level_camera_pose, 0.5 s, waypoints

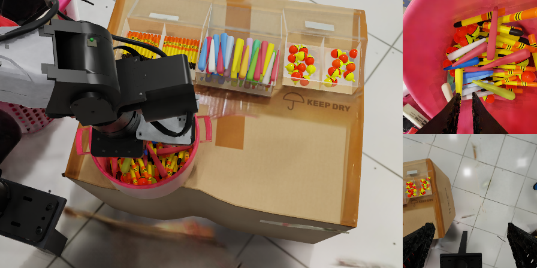R 400 422 258, 15 89 42, 94 -1 -33, 94. L -107 640 287, 1 96 27, -4 27 -96, 17. Camera 720, 0 92 40, 100 0 0
R600605314515589542594499467094 L473660322501596527496527404017

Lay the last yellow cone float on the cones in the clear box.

L474661324506594534493534406017
